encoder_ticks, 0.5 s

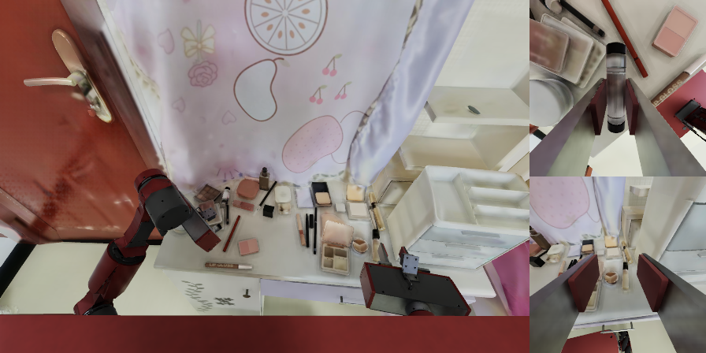R joints 100 -74 -133 -145 -34 99 40, 331 -289 167, 89 -17 -42, -18 -98 0, 40. L joints -102 -101 140 -119 -2 122 -3, 431 158 64, 15 -17 -97, -75 -66 0, 18. Torso joints 548. Base. Head 0 50. Camera 95 0 708, 65 0 -76, 0 -100 0
3191,1204,534,393,1664,3180,2504,40,886,897,3639,691,2027,3439,2010,18,548,0,0,2048,2048,2617

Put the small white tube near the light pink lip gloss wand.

3191,1204,534,393,1664,3180,2504,39,841,861,3636,663,2012,3516,1994,9,548,0,0,2048,2048,2616
